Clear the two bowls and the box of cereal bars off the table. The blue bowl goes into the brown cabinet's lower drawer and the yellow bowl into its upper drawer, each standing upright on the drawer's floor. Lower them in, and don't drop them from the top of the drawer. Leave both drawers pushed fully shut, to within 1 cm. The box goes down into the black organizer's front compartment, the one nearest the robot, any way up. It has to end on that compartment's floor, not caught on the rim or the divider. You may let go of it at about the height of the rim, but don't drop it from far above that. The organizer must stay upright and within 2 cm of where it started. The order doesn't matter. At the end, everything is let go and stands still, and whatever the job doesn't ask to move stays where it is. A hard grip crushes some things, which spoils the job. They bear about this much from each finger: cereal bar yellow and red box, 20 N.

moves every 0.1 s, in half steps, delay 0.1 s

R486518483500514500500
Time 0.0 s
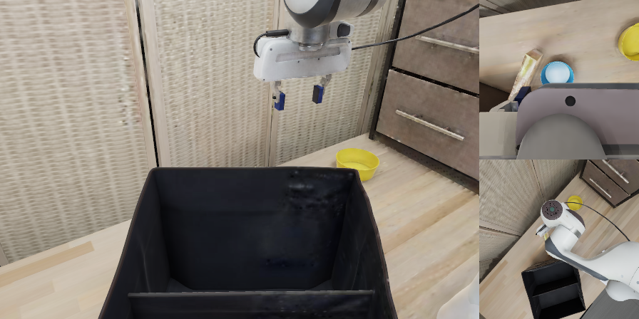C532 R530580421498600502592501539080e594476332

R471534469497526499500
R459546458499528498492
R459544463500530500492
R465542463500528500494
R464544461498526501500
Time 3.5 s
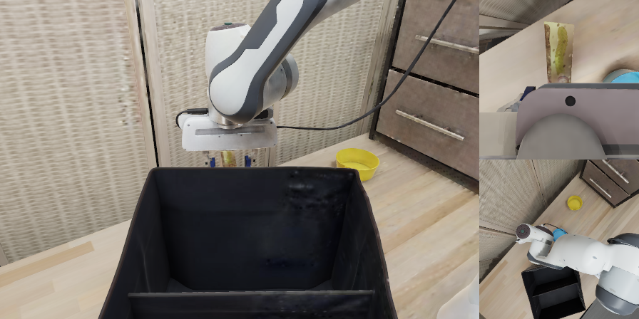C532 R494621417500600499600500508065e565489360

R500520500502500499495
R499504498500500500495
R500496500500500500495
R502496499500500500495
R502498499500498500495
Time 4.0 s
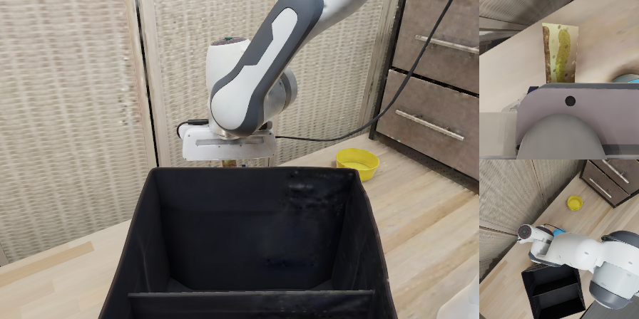C532 R494624417500600500600500508055e563491363

R501498497500498500495
R501498497500500500495
R502498499500500500495
R500496500500500500495
R500496500500500500495
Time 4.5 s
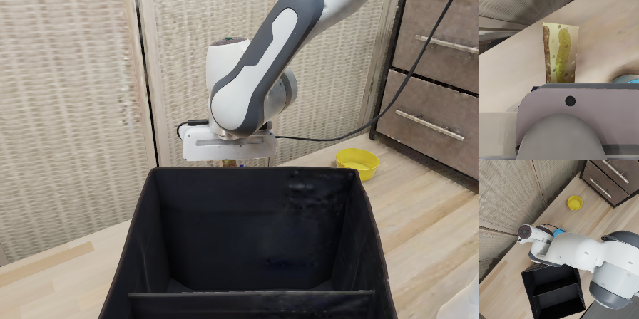C532 R494624417500600500600500509046e563491363

R500498500500500500495
R501498497500500500495
R501498497500500500495
R501498497500500500495
R502498499500500500495
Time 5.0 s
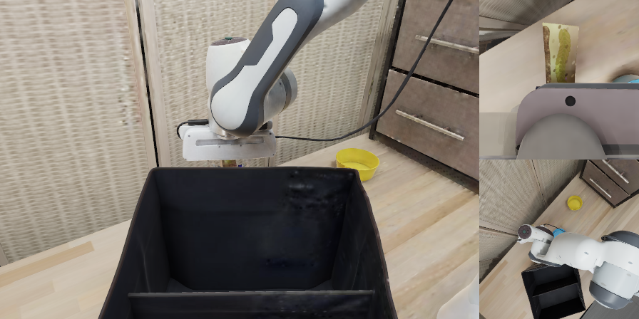C532 R494624417500600500600500509037e563491363

R502498499500500500495
R500498500500500500495
R499498498500500500495
hold
hold
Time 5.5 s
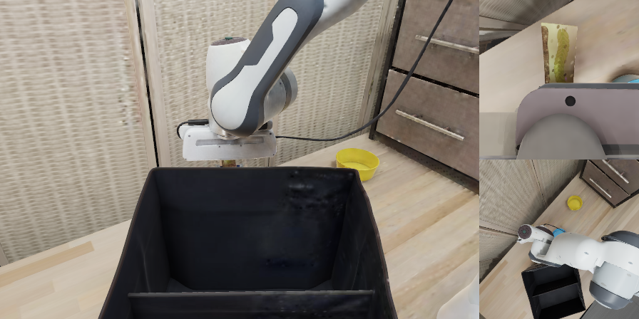C532 R494624417500600500600500509030e563491363

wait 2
R502498499500500500495
R502498499500500500495
R500500500500500500495
R500500500500500500495
R500500500500500500495
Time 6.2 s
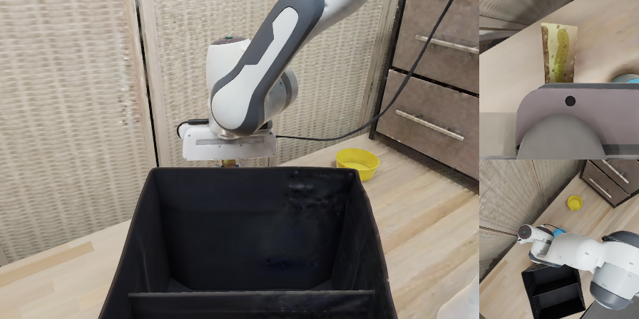C532 R494623417500600500600500509026e564490361

R500500500500500500495
R500464500500500500508
R500430500
R501414497
R503428497
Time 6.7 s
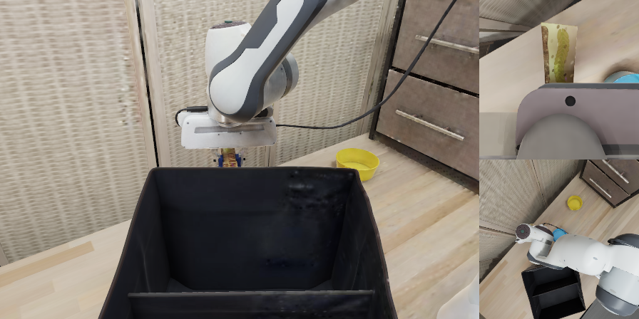C532 R494611417500600500600500508026e566488358

R502470499
R501490502
hold
hold
hold
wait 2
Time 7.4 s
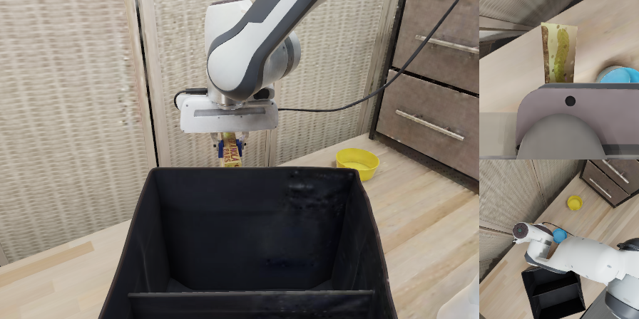C532 R495607417500600500600500509026e570485354

hold
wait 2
R499466492500494500500
R500432481500486500500
R501394470499482498500
R504388467499480498500
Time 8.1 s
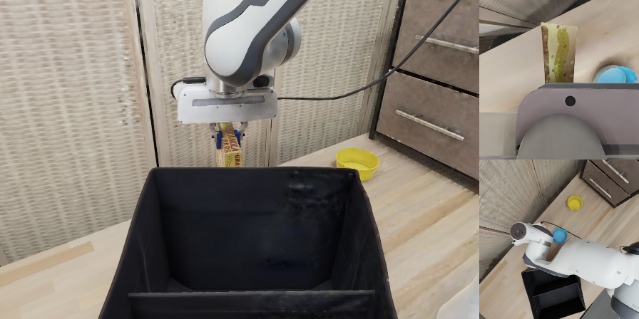C532 R494595414500600500598500518026e574482349

R502392468500480500500
R502392468498478501500
R502396455500476500500
R502398447500474500500
R503418432500470500500
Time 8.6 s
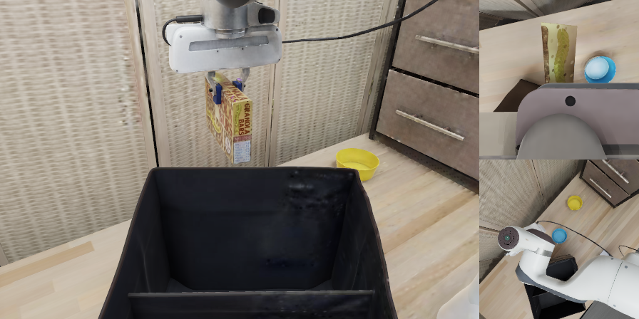C532 R494564401500600500591500542026e586477333

R504430425497470499500
R504456427499474498500
R503474430500478500500
R505484436501480502500
R507490435500478500500
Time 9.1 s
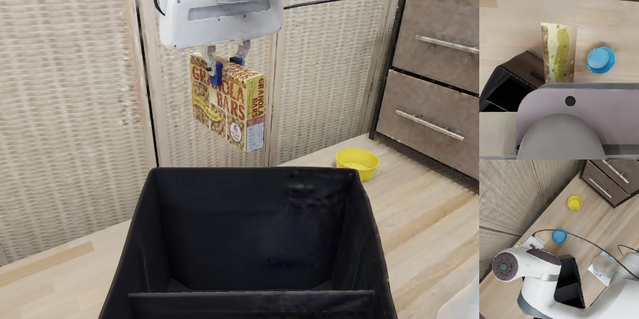C532 R494555384500600499579500561026e594476323

R505492431500478500500
R503498432500480500500
R506500433501480502500
R508500432501480502500
R507500431500480500500
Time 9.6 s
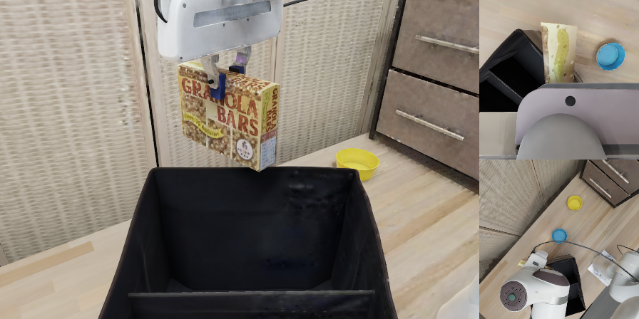C532 R495553364500600499563500577026e602477316

R505500431500480500500
R506500433500480500500
R508500434501482502500
R508500432501480502500
R507500431500480500500
